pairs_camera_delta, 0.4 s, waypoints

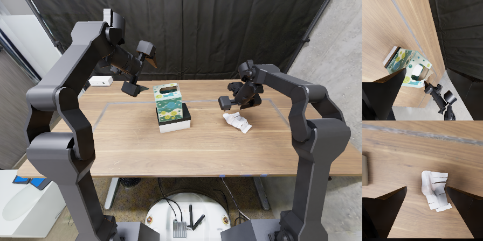R 260 -57 671, -6 42 91, 98 -14 13, 84. L -119 -171 533, 40 8 91, 40 -91 -10, 86. Camera 545, -1 -69 -73

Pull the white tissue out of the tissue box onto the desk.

R: position x=+0 y=-2 z=-8 rotation rx=+0.1 ry=+0.0 rz=+0.0 grip=-1 | L: position x=+0 y=+0 z=+0 rotation rx=+0.0 ry=-0.1 rz=+0.0 grip=-1
